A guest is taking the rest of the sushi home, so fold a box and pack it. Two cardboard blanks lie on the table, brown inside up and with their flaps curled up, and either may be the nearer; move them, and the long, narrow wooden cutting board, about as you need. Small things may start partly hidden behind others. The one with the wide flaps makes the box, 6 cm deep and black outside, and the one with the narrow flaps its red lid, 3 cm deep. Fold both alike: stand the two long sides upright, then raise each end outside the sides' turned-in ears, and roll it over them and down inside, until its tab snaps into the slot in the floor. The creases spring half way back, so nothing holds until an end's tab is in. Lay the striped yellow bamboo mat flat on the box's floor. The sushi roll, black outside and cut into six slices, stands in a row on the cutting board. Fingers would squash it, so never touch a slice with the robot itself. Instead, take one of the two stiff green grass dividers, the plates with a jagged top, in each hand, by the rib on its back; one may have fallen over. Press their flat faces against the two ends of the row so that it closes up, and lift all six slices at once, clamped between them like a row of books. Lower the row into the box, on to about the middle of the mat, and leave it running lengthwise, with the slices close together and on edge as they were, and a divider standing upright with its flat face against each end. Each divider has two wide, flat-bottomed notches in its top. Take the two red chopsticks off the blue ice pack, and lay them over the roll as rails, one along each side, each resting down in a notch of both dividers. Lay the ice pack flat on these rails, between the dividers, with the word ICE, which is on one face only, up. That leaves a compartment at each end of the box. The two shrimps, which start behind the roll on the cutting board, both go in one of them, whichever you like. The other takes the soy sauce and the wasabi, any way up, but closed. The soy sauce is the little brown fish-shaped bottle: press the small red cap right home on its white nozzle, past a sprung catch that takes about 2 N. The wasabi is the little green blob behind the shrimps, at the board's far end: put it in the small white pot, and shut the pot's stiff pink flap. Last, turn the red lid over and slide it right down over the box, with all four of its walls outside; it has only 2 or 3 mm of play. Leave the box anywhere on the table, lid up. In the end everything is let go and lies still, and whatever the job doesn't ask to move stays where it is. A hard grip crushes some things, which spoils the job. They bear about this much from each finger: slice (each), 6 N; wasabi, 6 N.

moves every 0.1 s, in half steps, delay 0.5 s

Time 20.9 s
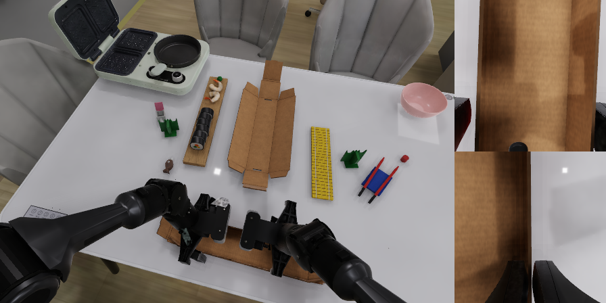C556 R531669303488594533527471592002 L489673299528595490469499405084

R496488509502514508500
R496488509502512508500
R506460509502510508500
R516432509501506506500
R517424512503504503500
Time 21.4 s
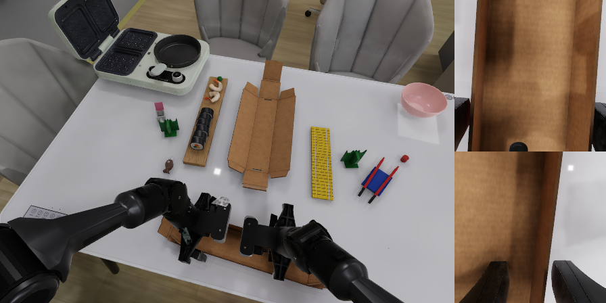C556 R531671302490595530521472594031 L489672300529595490468500405084

R534432505500502502500 L498502498499498506500
R552448492495504503500 L498502500500498510500
R553460490495504503500 L498502500503500512500
R559468480490502502500 L500510498504502519500
R558476476490502500500 L499516494504502528500
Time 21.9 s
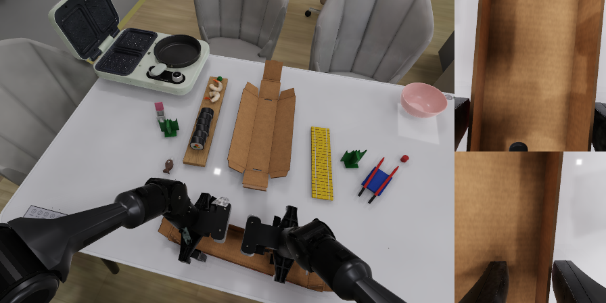C556 R533669299491596525526478594032 L489672300529595490468500405084

R558478474490502500500 L499518494505502530500
R538480487 L497516495503502522500
R533480490496502501500 L495516495503502520500
R529482491496500501500 L495518495502502518500
R531484491496500501500 L496520493503502520500
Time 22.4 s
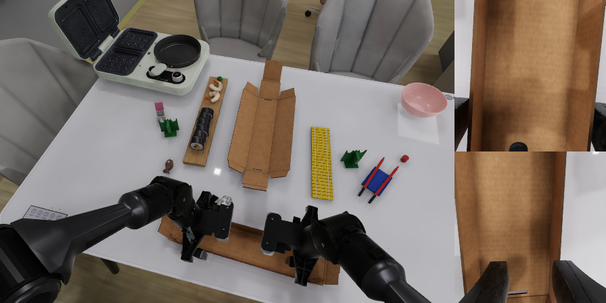C556 R543664294492599515528488595032 L489672301523597494471501404084

R527484492498500500500 L497520495500502518500
R521484495 L494520493500504516500
R519484496500502500500 L494518493499504515500
R518484496 L494516493501504512500
R519486496500502500500 L494516493501504514500
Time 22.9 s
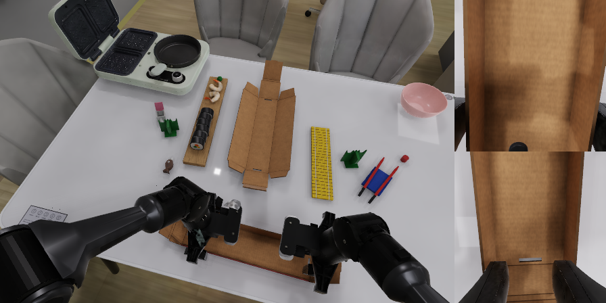C556 R551664289492600506530496595032 L489673301510599497471500404084

R519486496500500500500 L494518493499504515500
R514486499 L494516493499504513500
R509486502 L494516493498504509500
R505488503 L492516494499504506500
R503486505 L492516494499504506500
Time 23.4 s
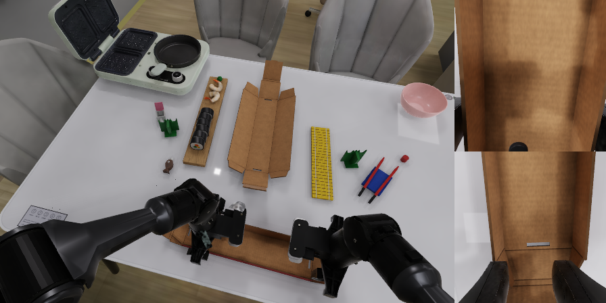C556 R554663287493600503531499595032 L489673301503600499471500404084

R503486505 L492516494497504507500
R503490505 L492514492497504507500
R501492504 L494510493
R501496504 L495502497
R501496504 L495502497
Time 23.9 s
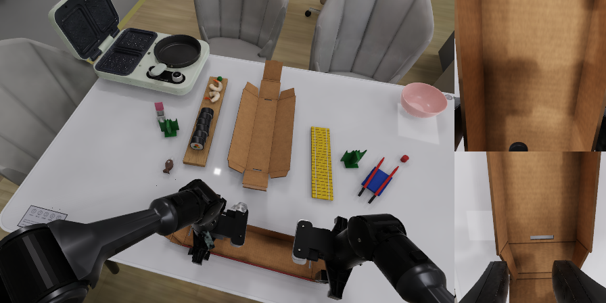C556 R556663286493600501531501595032 L489673301500600499472500404084

R501498504 L496502499
L496502499
L496502499
L498502498
hold
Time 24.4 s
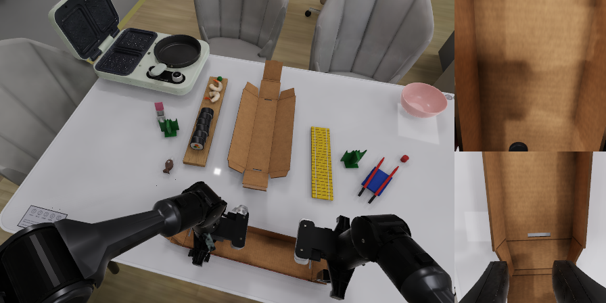C556 R557662286493600502530500595032 L489675301498600499471498404084

hold
R500500500500500500540 L498500500500500500495
R500500500500500500540 L498500500500500500495
R500500500500500500537 L500500500500500500493
R500500500500500500517 L500500500500500500493
R500500500500500500506 L500498500500500500493
L500500500500500500493
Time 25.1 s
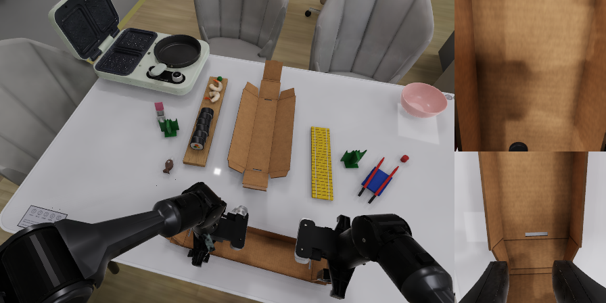C556 R557662286493600503530499595039 L489675300498600499470498404083

L500500500500500500495
L500500500500500500495
L500500500500500500506
hold
hold
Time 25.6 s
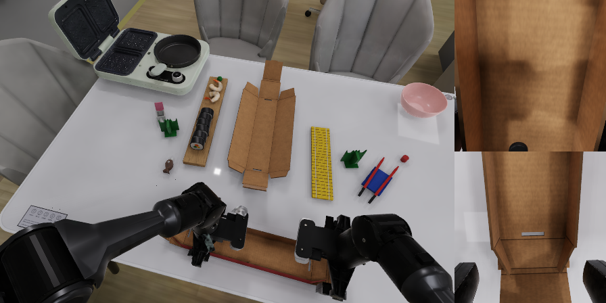C556 R557662286493600503530499595082 L488675300498600499470498405079

hold
R504516501497500497500
R507526503496500493500
R509534502498500490500
R511536502497500488500
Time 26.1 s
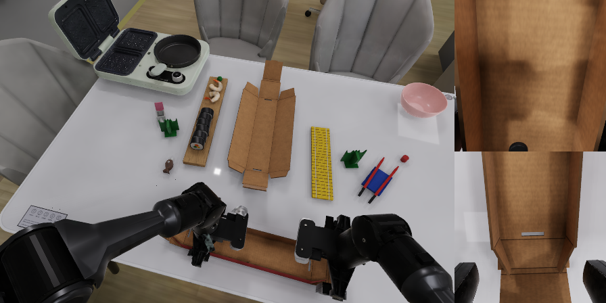C556 R557662286493600503530499595082 L488675300498600499470498405079

R511534502497500488500
R507534496496498491500
R507532494496498491500
R507530494496498491500
R507530494496498491500
R506526492496498493500
R505520493497498495500
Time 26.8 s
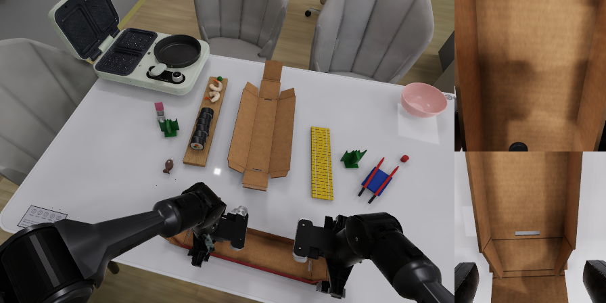C556 R558665287497600502531499595082 L488675300498600499470498405079

R504516491
R502514491
R502512491
R502512491
R503510493
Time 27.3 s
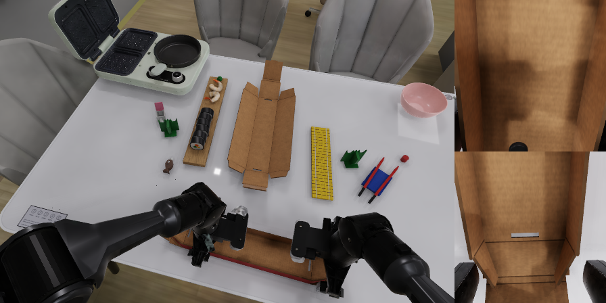C556 R559669288501600501531499595082 L488675300498600499470498405079

R501506496
R502504498
hold
R500500500500500500460
R498500500500500500460
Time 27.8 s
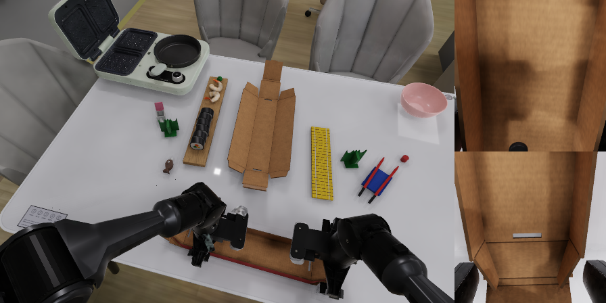C556 R559670287502600500530499595082 L488675300498600499470498405079

R498500500500500500469
R498500500500500500489
R496500501
R496500501
hold
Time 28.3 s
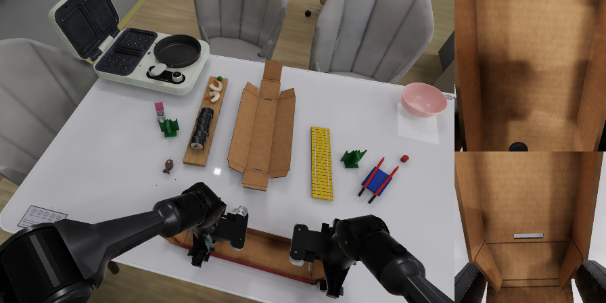C556 R559670287502600500530499595059 L488675300498600499470498405079

hold
hold
hold
R506466499504508516493 L500500500500500500514
R511436495505516532493
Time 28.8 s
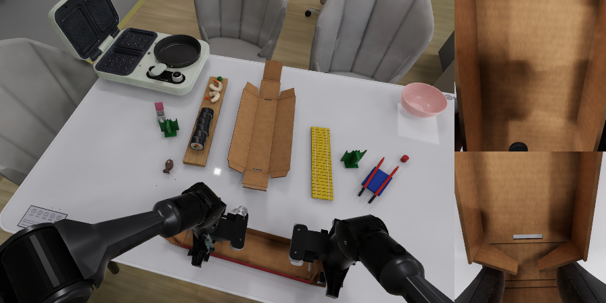C556 R559670287503600500530499595038 L488675300498600499470498405079

R517434494506534546500
R515446494506546552500
R514464497504556552500
R511476493500560553500
R512482491497564550500
R513482493495566548500
R517486492487570542500
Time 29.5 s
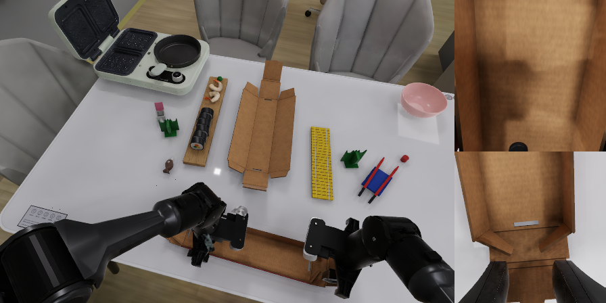C556 R561664286487599503541502591032 L488675300498600499470498405082

R521488493481574535500
R526494490474576529500
R530496489468576524500
R530500489466574520500
R530502487463574519500
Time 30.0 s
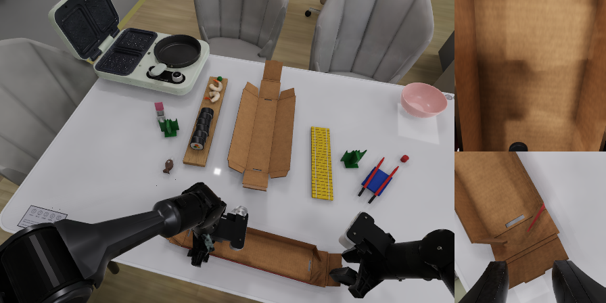C556 R566663283462591514572520566032 L488675300498600499470498405082

R530506487465566516500
R530508487467562516500
R523520491469550507500
R517530494469540501500
R508536500476522493500
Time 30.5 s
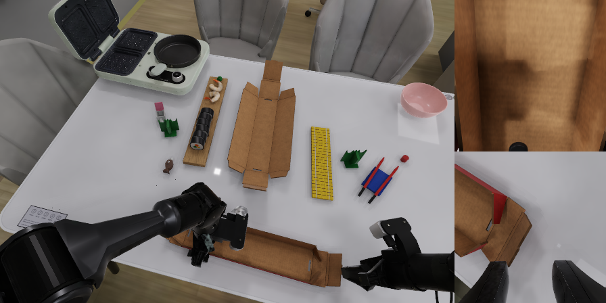C556 R573663279459589519591538518032 L488675300498600499470498405082

R503538505483510488500
R500528508490502490500
R500520508494502493500
R499508506
R499502506
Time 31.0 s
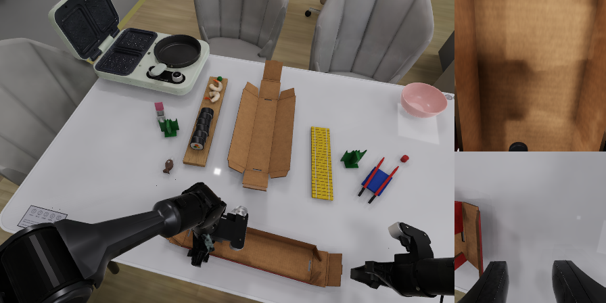C556 R577667274463592512589539476032 L488675300498600499470498405082

R499498504
R501498504
R501498504
R499498504
R499498504
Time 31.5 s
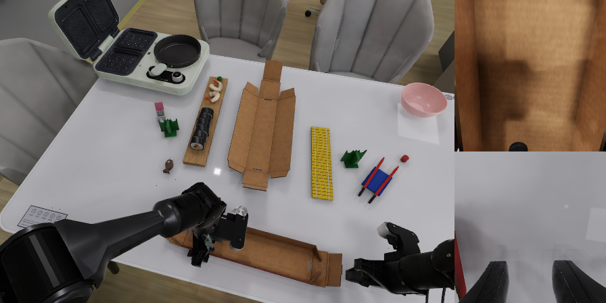C556 R577672274470595506591531472032 L488675300498600499470498405082

R501498504
hold
hold
hold
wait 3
R482498502499498504500 L500500500500500500495
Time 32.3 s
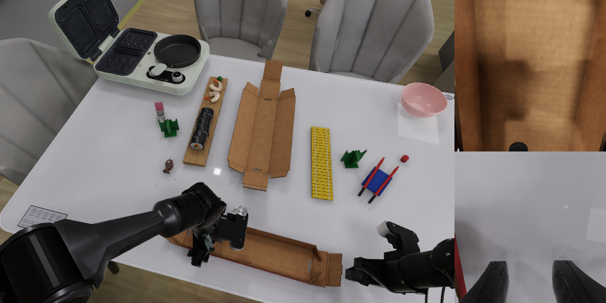C556 R577672275470595506591531472032 L488675300498600499470498405082

R464496506502498510500 L500500500500500500495
R455492510505498523500 L500500500500500500495
R451490511508498537500 L500498502500500500495
R452490507510498545500 L500498500500500500495
R454488506511498549500 L500500500500500500495
R446488506511498549500 L500500500500500500495
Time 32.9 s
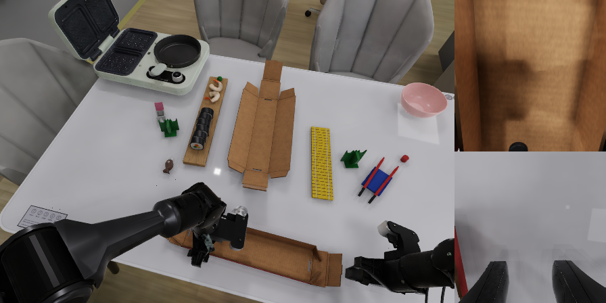C556 R576672275468595507590532471032 L488675300498600499470498405081

R437488502509498549500 L500498500500500500495
R433490501507498539500 L500498500500500500507
R431488502503498530500
R432488499501498520500
R434490499498496517500
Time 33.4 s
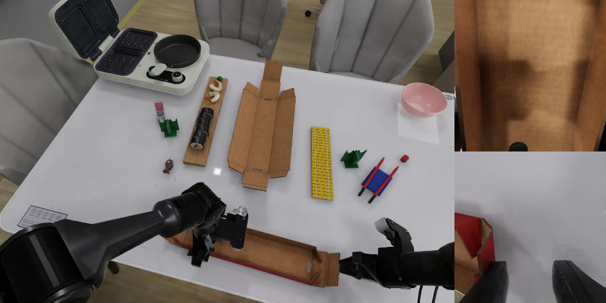C556 R569671279447584513580554475032 L488675300498600499470498405079

R442492497497496515500
R457494493496498511500
R461494490495498507500
R463496490495498505500
R463494490495498503500
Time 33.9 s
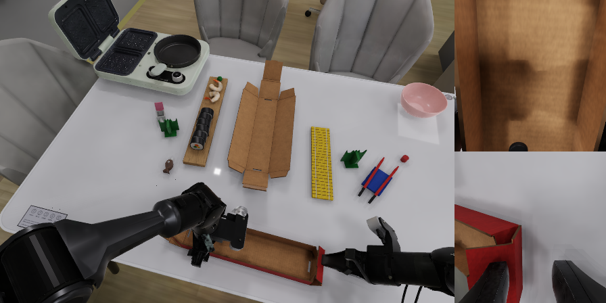C556 R559671282434573518569569478032 L488675300498600499470498405079

R465494490495498503500
R465492490494500501500
R465492490
R470492486495498503500
R478492485495498505500
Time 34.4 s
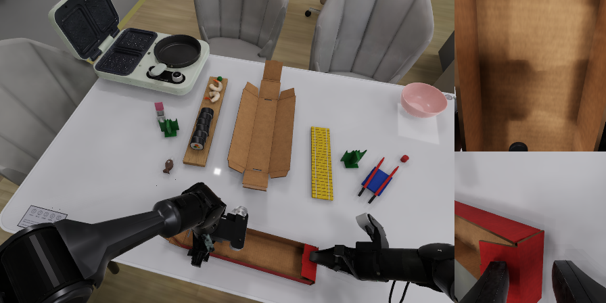C556 R554670284432571518568570479032 L488675300498600499470498405079

R482492486497498505500
R482492486497498505500
R482492486497498505500
R482492486497498505500
R485494487497498505500
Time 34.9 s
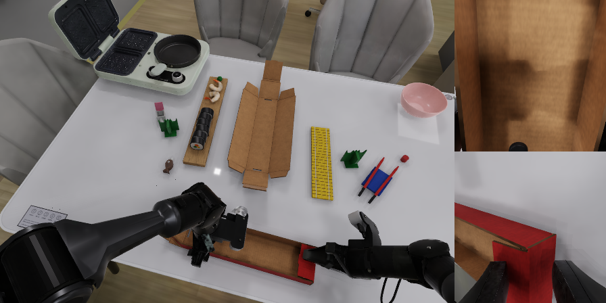C556 R551670284434573517569568478032 L488675300498600499470498405079

R490494490
R492496494
R493496495
R493496497
R493496497
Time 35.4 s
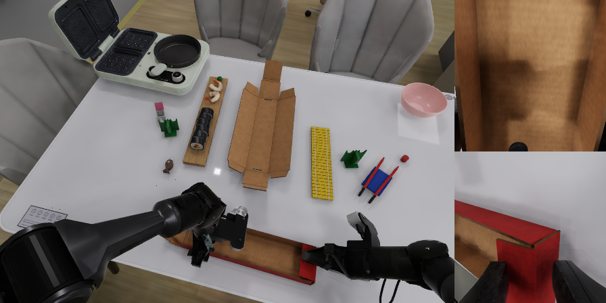C556 R550670283434573517569568477032 L488675300498600499470498405079

R496496499
R496496499
R496498501
L503500503
L503500503
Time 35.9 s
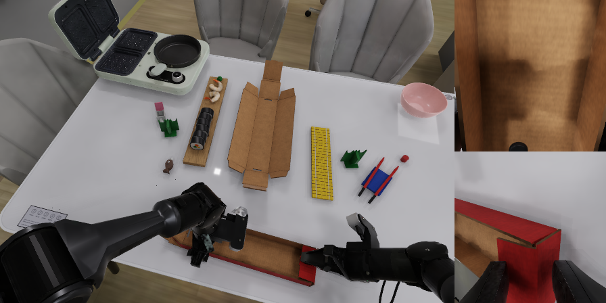C556 R550670283433573516569569477032 L488675300497600498469498405079

R500502500497500486495
R502506500494500473495
R504508499491500461495 L503500503
R505508503490500455495
R507508505491500453500
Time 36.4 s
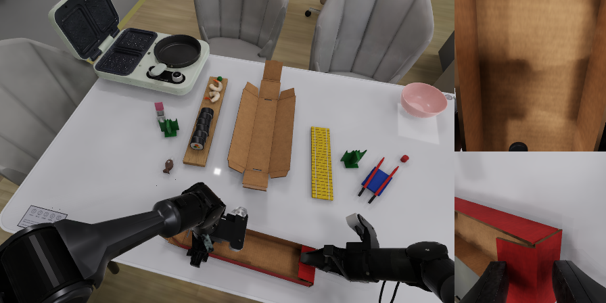C556 R549670282433572516569569477032 L488675300497600498469497405079

R508508506491500451500
R508508508493500450500 L504500501
R509508512495502450500 L504500501
R509510514497502451500 L504500501
R512510516497502451500 L504502501
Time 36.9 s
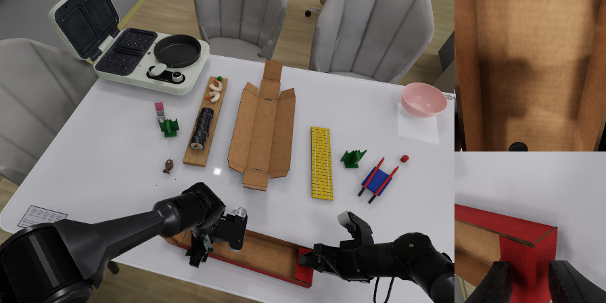C556 R549670281447584510580553473025 L487675300496600498468497405079

R514514517497500451500 L504500501
R516520523500500453500
R516518527504500464500
R518512533509500477500
R516506535514500489500
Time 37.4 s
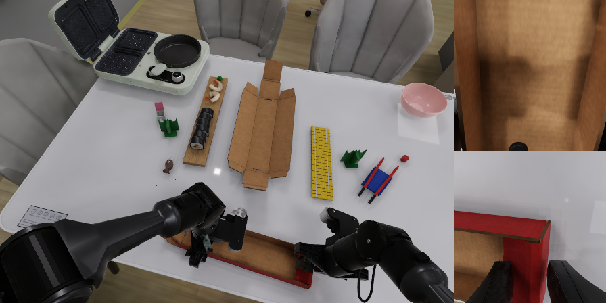C556 R549669279475597500592524470024 L487675300496600498468497405079

R515504538515498493500
R515504538515498494500
R513504538515498494500
R512502534516498496500
R507500529514498499500
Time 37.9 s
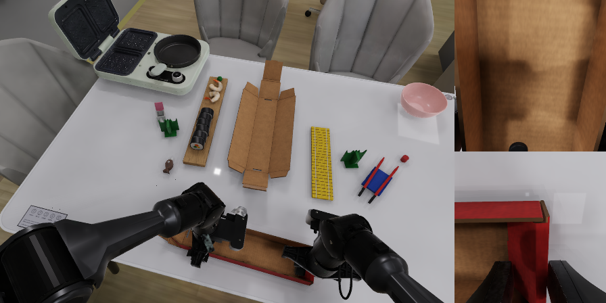C556 R549670277497600491595501469024 L488675300497600498471497404079

R503500524510500500500
R502498516508500500500 L496500499500506502500
R500498510 L496500499498506502500
R500498508 L496500499498506502500
R501498506 L495500497500506502500
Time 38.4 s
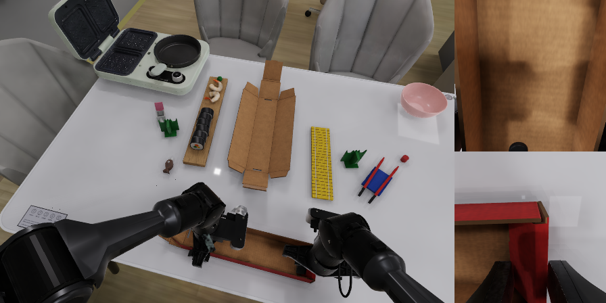C556 R550671279499600493595499470024 L488675300498600498472498404079

R501498504 L498500498500506500500
R501498504
hold
hold
R502498500500500500495
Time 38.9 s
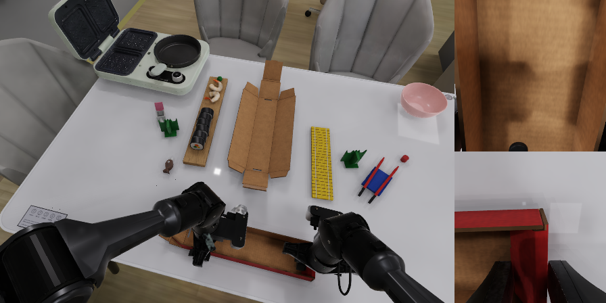C556 R550671281500600496596499471024 L488675301498600498473498404079

R505498497500500500495
R505498497500500500493
R507498496500500500493
R507498496500500500493
R507498494500498500494
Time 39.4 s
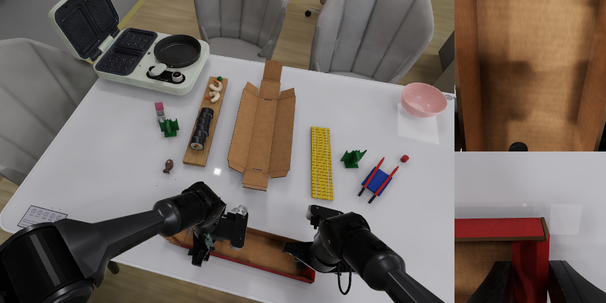C556 R550672281500600497595500470023 L488675301498600499471498404079

R505498495500498500495
R503498497500500500495
R502498498500500500495
R502498498500500500495
R502498498500500500495
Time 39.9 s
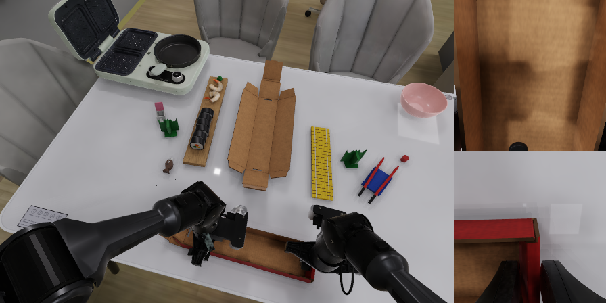C556 R552671281500600497595499470012 L488675301498600499471498404079

R502500498500500500495 L500500498500500502514
L500500498500500502505
hold
hold
R499502496 L498502500498494500500
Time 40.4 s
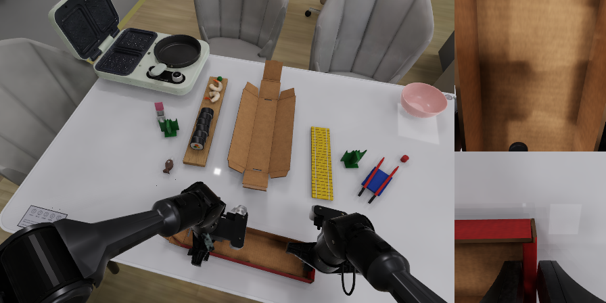C556 R552671281500600497595499470008 L488675301498600499471498404079

R499502496 L498502500498494500500
R499502496 L486462503500494500500
L473424506500494500500
L444430515
L420450528
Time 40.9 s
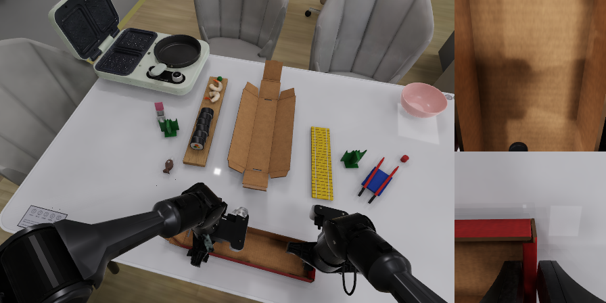C556 R552671281500600498596500471008 L489675300498600499467499406082

L417478533502496500500
L424492528
L450494522
L468492520
L486492518505500497500
L495494515505500497500
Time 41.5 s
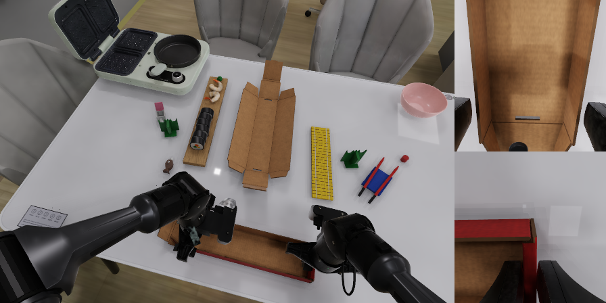C556 R552671281500600498596500471008 L480667302497600498470498405083

L499494515505500495500
L502494516505500495500
L502494516505500497500
L502494516505500497500
L503494514
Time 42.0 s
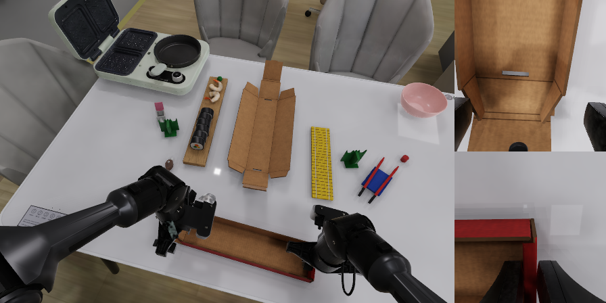C556 R552671281500600498595500469008 L471667303496600497471496405083

L503494512
L504494507
L503496505
L503498505
L501498504
